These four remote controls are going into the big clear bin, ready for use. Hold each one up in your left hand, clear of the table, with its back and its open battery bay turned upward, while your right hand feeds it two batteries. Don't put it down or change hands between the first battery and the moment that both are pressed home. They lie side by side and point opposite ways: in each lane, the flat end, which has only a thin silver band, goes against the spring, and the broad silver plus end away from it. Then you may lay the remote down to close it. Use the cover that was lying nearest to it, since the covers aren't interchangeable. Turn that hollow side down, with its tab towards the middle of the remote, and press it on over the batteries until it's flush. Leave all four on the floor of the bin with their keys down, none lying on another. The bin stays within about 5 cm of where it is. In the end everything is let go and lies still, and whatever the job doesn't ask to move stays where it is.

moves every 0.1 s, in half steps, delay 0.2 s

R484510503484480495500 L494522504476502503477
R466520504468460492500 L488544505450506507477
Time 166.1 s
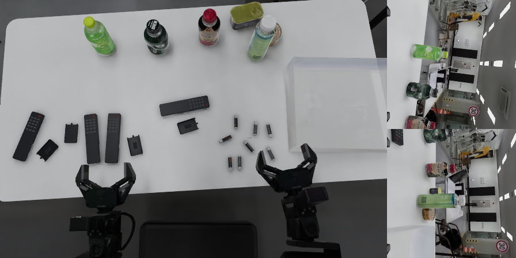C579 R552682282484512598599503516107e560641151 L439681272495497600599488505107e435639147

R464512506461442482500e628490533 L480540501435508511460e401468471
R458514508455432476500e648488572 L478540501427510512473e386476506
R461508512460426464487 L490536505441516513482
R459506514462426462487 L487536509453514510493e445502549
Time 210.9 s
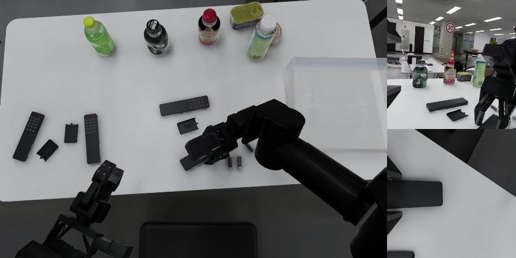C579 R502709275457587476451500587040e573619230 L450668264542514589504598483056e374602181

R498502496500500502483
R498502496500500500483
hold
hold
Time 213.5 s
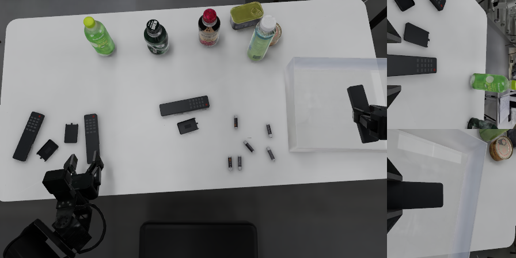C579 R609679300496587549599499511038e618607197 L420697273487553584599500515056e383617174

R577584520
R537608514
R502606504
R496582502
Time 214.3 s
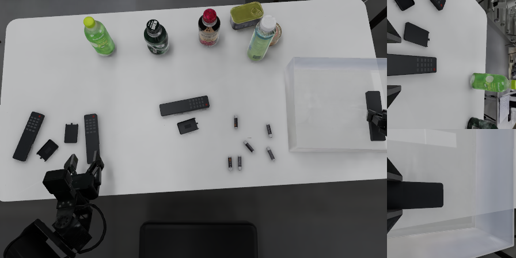C579 R631707305501587549600500499038e606615209 L420697273488553584599500515056e383617174

R496496506
R496498506
R496498506
R494498506
R494498504
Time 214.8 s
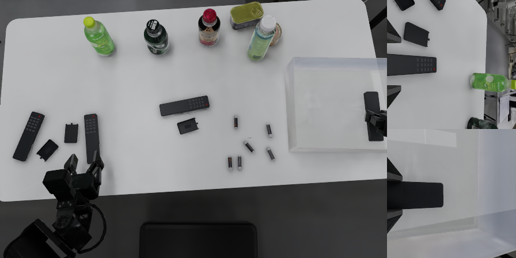C579 R631709305501587549600500499038e605615211 L420697273488553584599500515056e383617174

R496498502
hold
hold
hold
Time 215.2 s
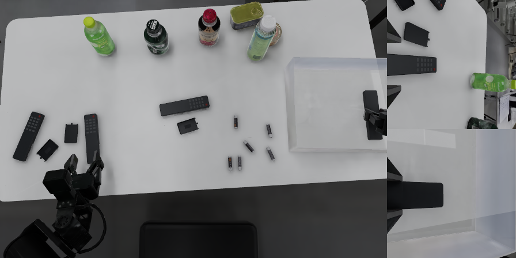C579 R630708306500587550600500500038e604615211 L420697273488553584599500515056e383617174

R502502498500500500514
R502500500500500500510
R502500500500500500507
hold
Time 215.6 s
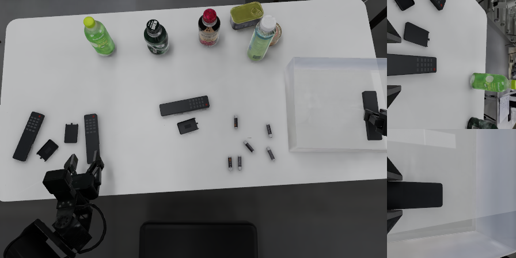C579 R630708306500587550600500500043e605615211 L420697273488553584599500515056e383617174

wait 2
R498460496504500496500
R499420490508500494500
R501388478517498489500
R494376470521498485500
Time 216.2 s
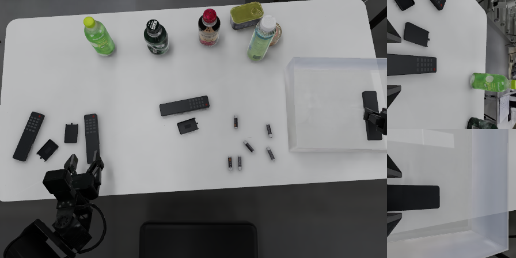C579 R629700306502585553600499499046e610613204 L420697273488553584599500515056e383617174

R448404457515498491500
R408434451506498496500
R379476448494496502500
R372496453486498501500e477540485
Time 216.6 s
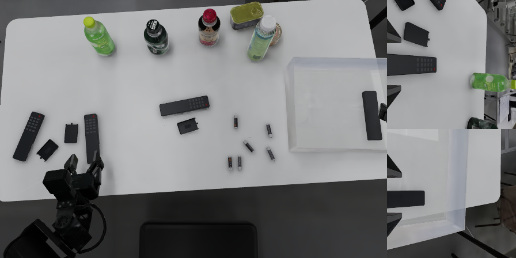C579 R623680301507578562600493498046e618609189 L420697273488553584599500515056e383617174

R362506457482498505493e460558506
R358500465484496507493
R365494469484496505491
R362498467480496507494
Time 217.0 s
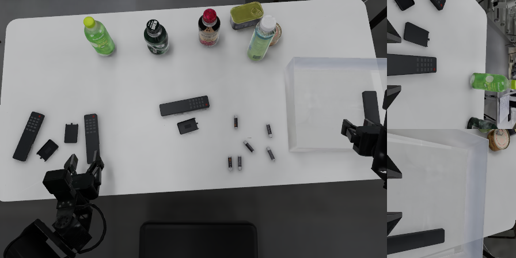C579 R596679291506585553600494499043e614616186 L420697273488553584599500515056e383617174

R360498467478496507492
R359498469478496507494
R362500467478496507492
R362504465478496507494
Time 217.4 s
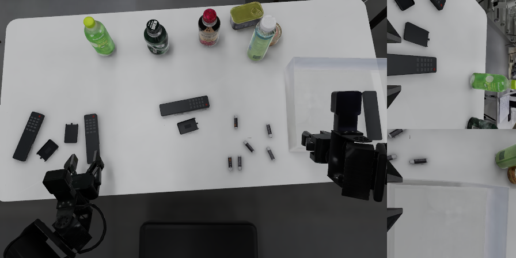C579 R569679283502592539600497501033e602626193 L420697273488553584599500515056e383617174

R366520465478496505493e460508546
R368538463476496505495e463500548
R394566464468494498500
R410586467462496494500
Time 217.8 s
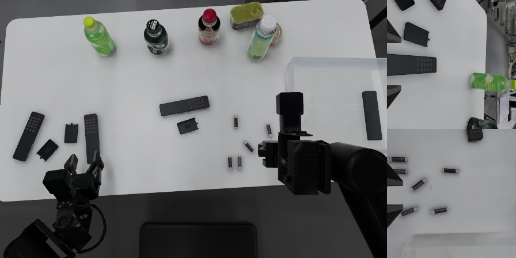C579 R538683274497598520600503502023e589631204 L420697273488553584599500515056e383617174

R435580479472498495500e451492556
R453568486486498495500
R480538493494498496500
R490510493
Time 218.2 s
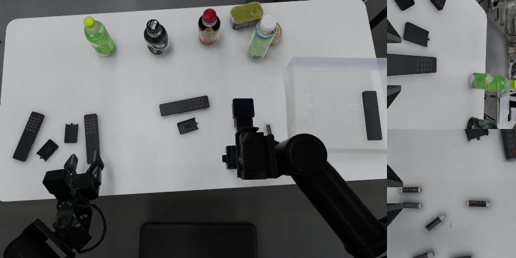C579 R525697270499600502600501504022e581631212 L420697273488553584599500515056e383617174

hold
hold
hold
R500524500 L497526512
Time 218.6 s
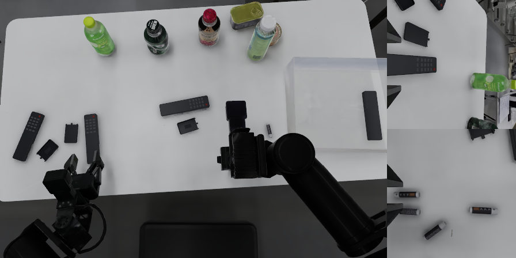C579 R523700269500600500600500504022e578631214 L420697273488553584599500515056e384617174

R500546500 L497552524
R500546496 L497552526
R498534496 L501540522
R498524498e504494508 L499528516
R498518498e505492510 L499520512
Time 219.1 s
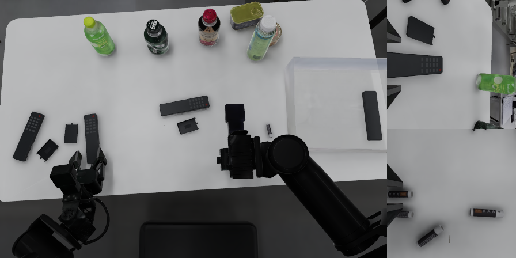C579 R523708269500600500600500504022e577631214 L419705277488553584599500514056e388622175

R506508500500500498492 L500510508
R506504500500502498492 L502502504
R504502502500502500495
R504502500
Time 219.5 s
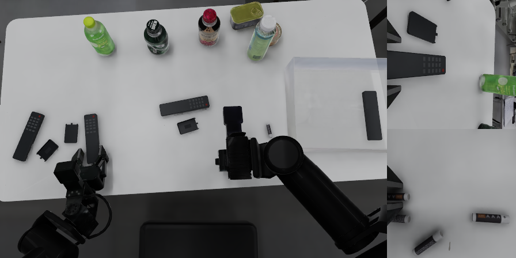C579 R522710269500600500600500504018e577630216 L419709279487553584599500515056e391625176

R504500500
hold
hold
R502500500500500500485 L500500500500500500466
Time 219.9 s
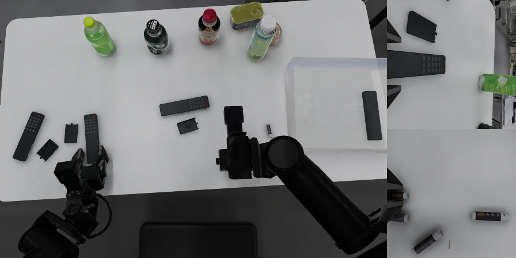C579 R522711269500600500600500504015e577630216 L419709279488553584599500515056e391625176

R500500500500500500485 L498500500500500500466
R500500500500500500491 L498500500500500500477
R500500500500500500491 L498500500500500500486
R500500500500500500491 L500500500500500500485
